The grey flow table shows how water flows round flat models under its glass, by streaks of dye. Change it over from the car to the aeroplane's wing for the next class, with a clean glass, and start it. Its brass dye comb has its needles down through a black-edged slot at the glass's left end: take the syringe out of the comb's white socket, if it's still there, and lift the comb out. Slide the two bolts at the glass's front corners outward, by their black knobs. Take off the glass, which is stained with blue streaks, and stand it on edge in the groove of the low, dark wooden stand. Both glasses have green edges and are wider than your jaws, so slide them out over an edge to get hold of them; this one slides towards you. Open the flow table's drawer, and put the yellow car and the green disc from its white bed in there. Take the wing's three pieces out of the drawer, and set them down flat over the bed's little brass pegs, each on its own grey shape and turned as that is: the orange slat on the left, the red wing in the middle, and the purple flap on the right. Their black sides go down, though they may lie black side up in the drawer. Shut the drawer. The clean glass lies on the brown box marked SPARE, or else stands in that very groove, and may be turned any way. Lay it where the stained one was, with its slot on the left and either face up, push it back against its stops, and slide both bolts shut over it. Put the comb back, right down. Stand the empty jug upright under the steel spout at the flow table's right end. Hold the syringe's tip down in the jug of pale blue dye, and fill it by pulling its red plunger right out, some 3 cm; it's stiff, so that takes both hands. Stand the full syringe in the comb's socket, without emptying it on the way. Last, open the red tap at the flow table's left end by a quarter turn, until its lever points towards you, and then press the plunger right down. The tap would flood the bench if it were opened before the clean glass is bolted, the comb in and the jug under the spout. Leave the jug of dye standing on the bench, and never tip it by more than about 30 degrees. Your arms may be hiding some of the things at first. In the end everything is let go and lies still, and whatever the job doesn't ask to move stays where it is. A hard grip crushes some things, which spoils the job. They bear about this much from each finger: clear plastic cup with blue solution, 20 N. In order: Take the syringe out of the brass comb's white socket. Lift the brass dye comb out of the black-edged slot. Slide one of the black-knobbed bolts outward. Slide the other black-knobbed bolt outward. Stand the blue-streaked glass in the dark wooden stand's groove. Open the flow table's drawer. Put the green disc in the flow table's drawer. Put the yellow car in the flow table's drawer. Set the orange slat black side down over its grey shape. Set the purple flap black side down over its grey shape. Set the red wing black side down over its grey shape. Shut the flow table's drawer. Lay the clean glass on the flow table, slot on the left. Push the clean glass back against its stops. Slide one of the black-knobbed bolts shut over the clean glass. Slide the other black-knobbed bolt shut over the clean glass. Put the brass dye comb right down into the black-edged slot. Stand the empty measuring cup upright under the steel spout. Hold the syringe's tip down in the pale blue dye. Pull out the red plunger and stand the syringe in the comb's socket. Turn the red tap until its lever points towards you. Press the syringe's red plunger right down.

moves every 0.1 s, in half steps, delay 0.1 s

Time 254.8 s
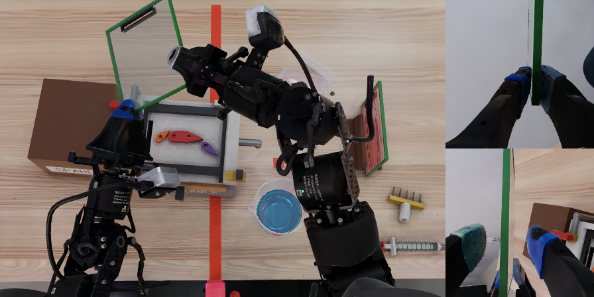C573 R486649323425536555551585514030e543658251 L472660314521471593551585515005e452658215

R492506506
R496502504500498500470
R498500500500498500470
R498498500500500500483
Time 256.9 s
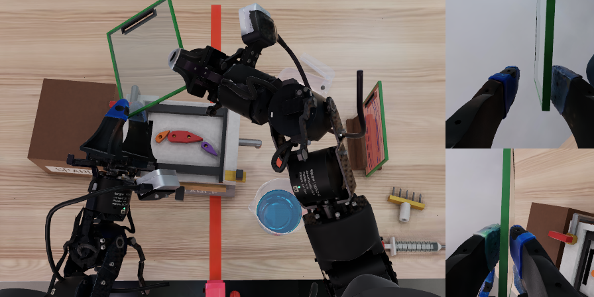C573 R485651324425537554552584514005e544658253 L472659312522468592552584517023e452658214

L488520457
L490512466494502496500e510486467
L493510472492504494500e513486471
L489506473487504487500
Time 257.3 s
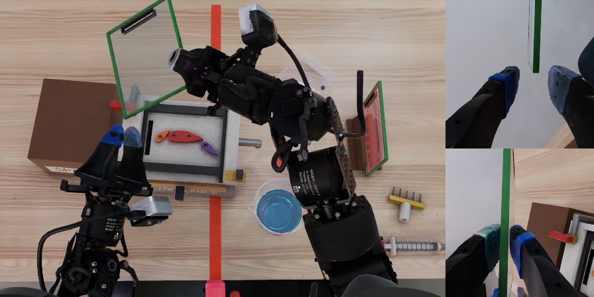C573 R485651324425537554552584514005e544658253 L470662305523471593552584514023e451655208

L490508468481508483500
R504506492508498494496 L488508463477510479500
R505512486515494489496 L486512457473512477500
R509520480523492481496 L484514455473514475500
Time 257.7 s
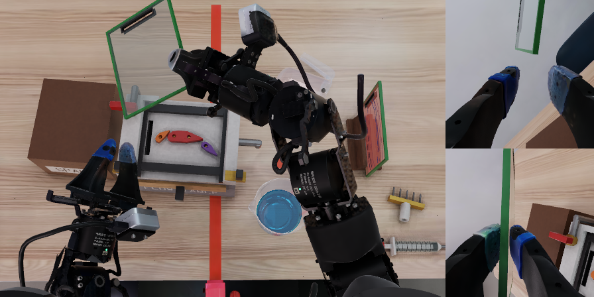C573 R485650324424536555553583518005e545658252 L468664299524481595565576499023e449650202

R511528473527492475496 L484512453473514475500
R511528473529492473496e545498474 L484512455473514477500
R511526475529492475496e543496476 L486512455473516477500
R511524479531492472496 L486512455471514477500
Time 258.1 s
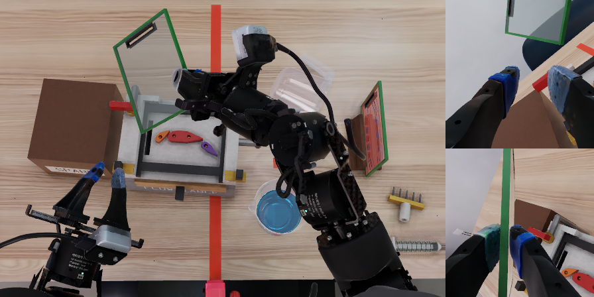C573 R486654319426536557563569537005e551658247 L465666291531494595576561479023e444643196

R511522479531492472496 L486512455471514475500
R507520480531492474496 L486510453473514475500
R507520482529492475496 L484512455473514477500
R505520484529492473496 L486512457473514477500
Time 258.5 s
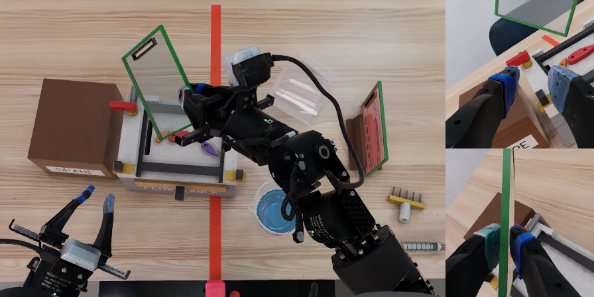C573 R488658315429536561570547554005e557657244 L462669283539505592583540462023e438634192

R507516486531492472496 L488510457473514477500
R505514486531492474496 L488508465479512483500
R505516486531492474496 L491508472483508489500e494480494
R503516486531492474496 L495506484490504494500e504492494
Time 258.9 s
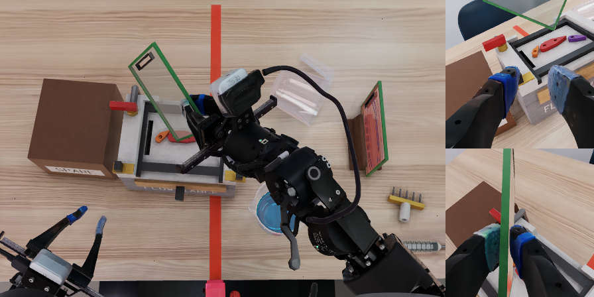C573 R489661312432535564572522565005e561655242 L461670276549512586584521449023e433628192

R503514486531492474496 L496502494
R503512486531492474496
R503512486531492474496
R501514486533494474496
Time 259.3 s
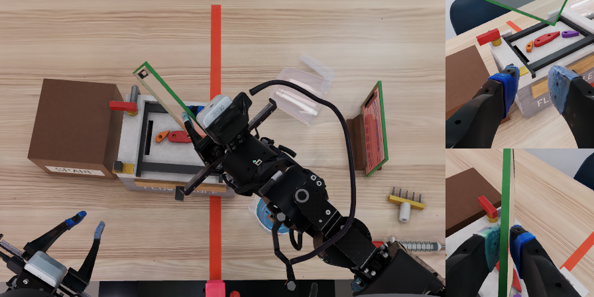C573 R489663309434533567570495572005e565654240 L460670275550514585583519448023e433627191

R501514486533494474496
R501514486531494474496
R505514488531494474496
R503514488533494474496 Le512506495
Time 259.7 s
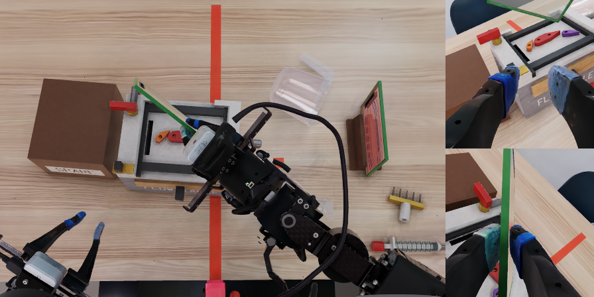C573 R489666306435530570562467572005e567652239 L460671275550514585583518448023e433627191

R503516486533494474496 Le512508495
R503516484531494474496
R503514484531494474496
R501514486533494474496
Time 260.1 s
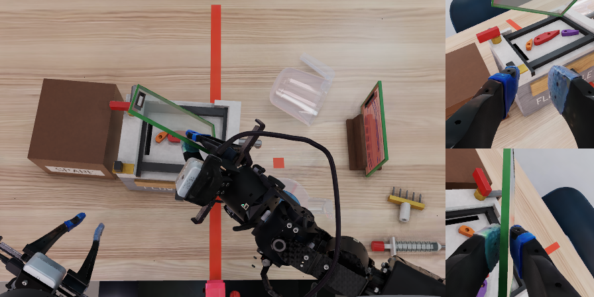C573 R489669303436527572550443565005e569651238 L460671274550515585584518448023e435627190

R501514484533494476496
R501514482533494476496
R501514480533494476496
R501516480533494476496
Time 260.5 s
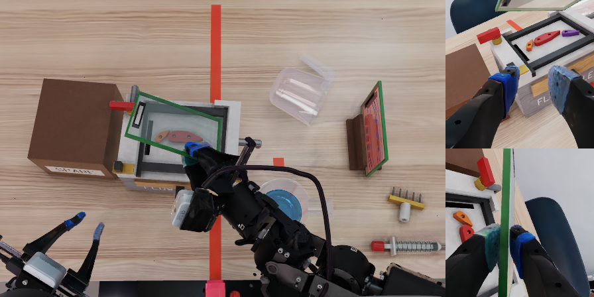C573 R489672300436522574534422553005e570651238 L460671275550514585584518448023e435627190

R501518478533494474496 Le512508495
R503518476533494474496 Le514508495
R501518474535494476496
R501520474533494478496
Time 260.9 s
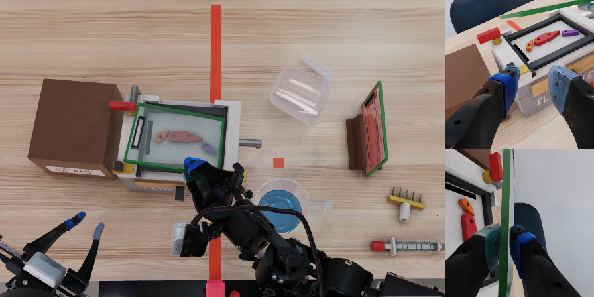C573 R488675296436518575519409538005e570651237 L460670275550514585584518448023e436628190

R501522472529494481496
R499512478523496487496
R497506482518496491496
R498506490512498497496e491506484
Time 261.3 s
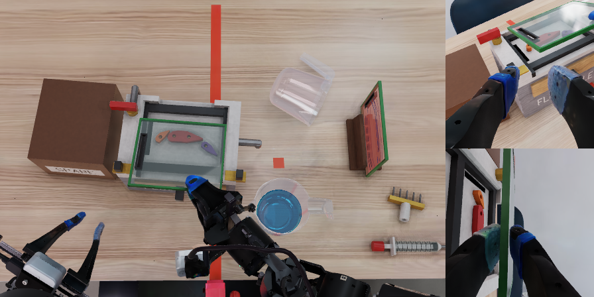C573 R489680291435515575502402521005e570651235 L460670275550514585584518448023e436628190

R498510494508500500496e489508485
R498506498
R498502500 Le514508497
R498500504506500504496 Le514508495
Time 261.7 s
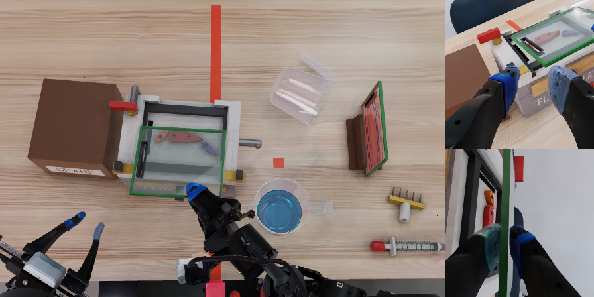C573 R489684289435515575499402518005e569652233 L460671275550515585583518448023e437628190

R498506502504500504496
R498504504506500504496
R496502504506500504496
R496496504506500504496
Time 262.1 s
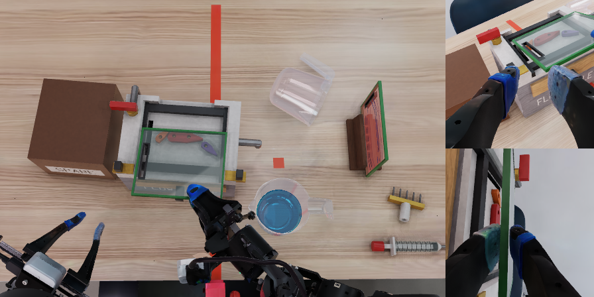C573 R489687289435514575499402518005e568652233 L460670275550514585584518448023e438629189

R496490502506500504496
R496488502506498504496
R496488502504500504496
R496488502
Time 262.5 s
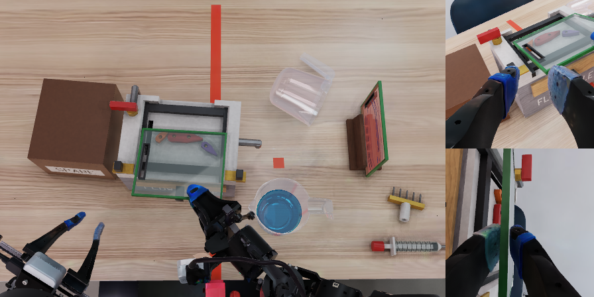C573 R489687289435514575499402518005e567653233 L460670275550514586584518448023e438629189

R498488502
R498490502
R498494502
hold
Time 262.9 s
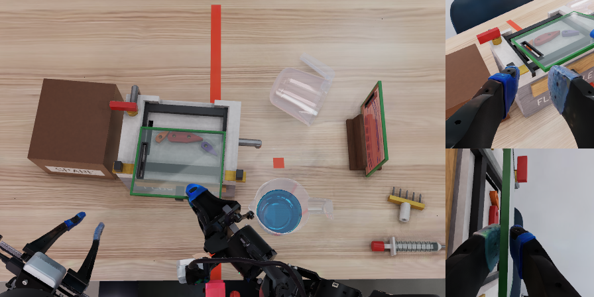C573 R489686289435512575500401516005e567653233 L460670275550514585584518448023e438629189

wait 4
R500508502
R500516506
R500522504
R500522502
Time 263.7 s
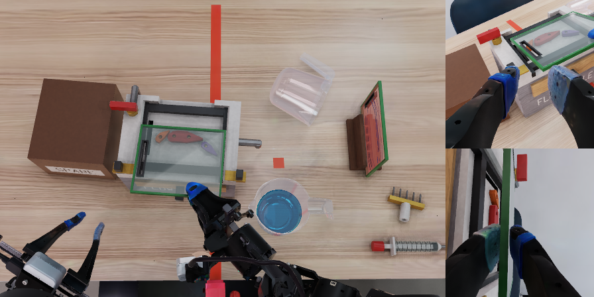C573 R489687290435511575501401515005e566653233 L460670275550514585584518448023e438629189

R500522500
R500524500
R498516498
R500516498498500500514e490506490
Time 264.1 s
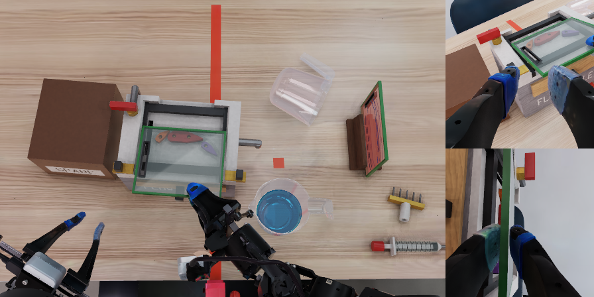C573 R489690290435511575501401515005e564654234 L460670275550514585584518448023e438629189

R500518498500500500511e488506491
R502518498498502500508
R502522496496500498508
R502522496496500498508
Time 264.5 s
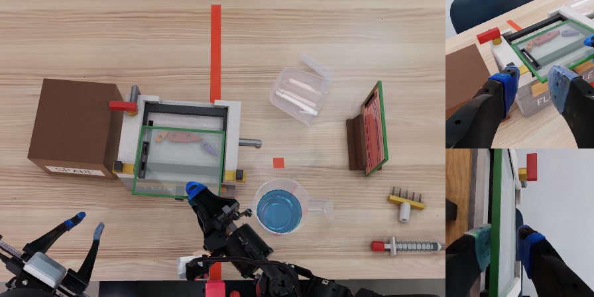C573 R488691291435509575502401513017e563655233 L460670275550514585584518448023e438629189

R504522498496500496505
R504516496
R504512498
R504512498
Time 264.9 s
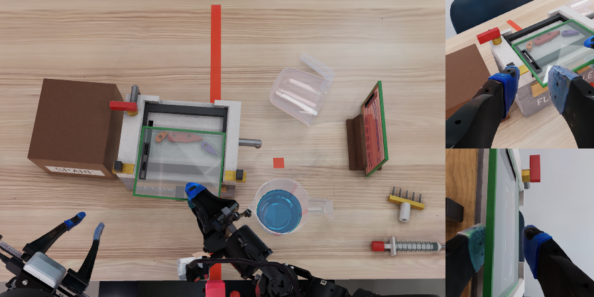C573 R488693290434509575502401514023e562656233 L460670275550514585584518448023e438629189

R504514498
R504514498
R504510498
R502506498
R502504498
hold
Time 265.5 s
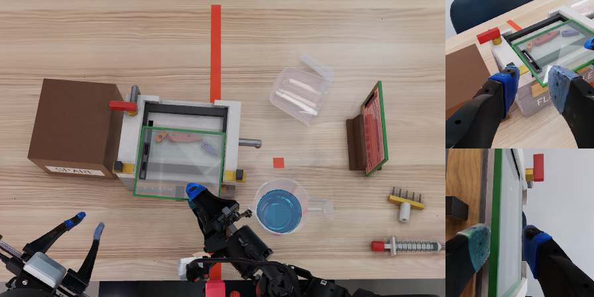C573 R488694290435510575501401514023e562656233 L460670275550514585584518448023e438629189

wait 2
R513502485
R525502471
R528502467
R525502471
